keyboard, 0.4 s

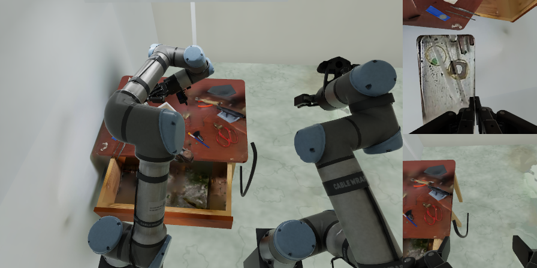R 353 629 535, 1 87 50, 100 2 -5, 88. L -264 786 712, -90 27 -35, 33 -12 -94, 5. Camera 1068, -2 83 56, 100 2 0

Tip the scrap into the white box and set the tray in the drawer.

L> x5
